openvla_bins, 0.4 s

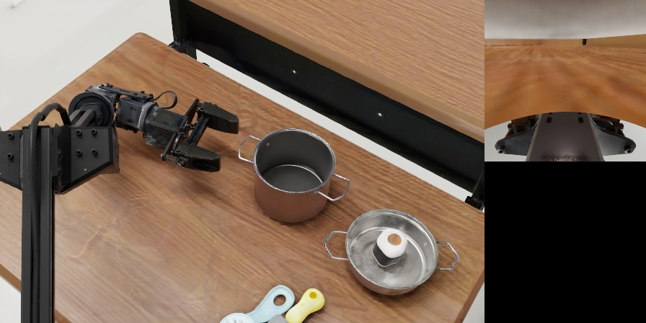R -26 -23 723, 93 32 -18, 36 -73 57, 51. Camera 613, 0 -62 -78

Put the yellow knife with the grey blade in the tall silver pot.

129 129 96 165 124 165 197
